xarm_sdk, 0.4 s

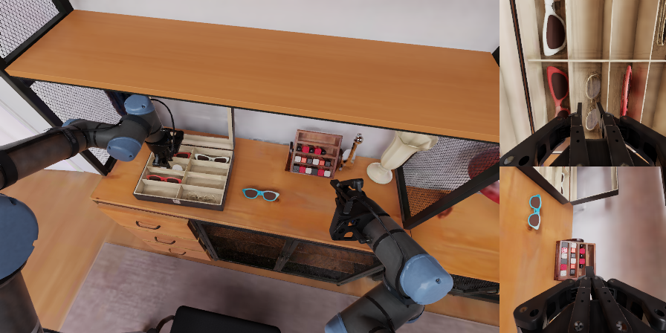R 574 -246 265, 81 39 -44, 47 3 88, 0. L 672 345 52, 0 0 -100, -100 -5 0, 25. Camera 217 -73 855, 52 10 -85, 19 -98 0
right.set_servo_cartesian([573.7, -245.7, 265.0, 116.5, -9.1, 110.9])
right.set_gripper_position(4)
left.set_servo_cartesian([672.0, 345.4, 52.0, -180.0, 0.0, -87.0])
left.set_gripper_position(241)

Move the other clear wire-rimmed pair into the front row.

right.set_servo_cartesian([573.6, -245.7, 265.2, 116.4, -9.2, 111.0])
right.set_gripper_position(2)
left.set_servo_cartesian([671.9, 345.3, 45.5, -179.9, 0.1, -87.0])
left.set_gripper_position(240)
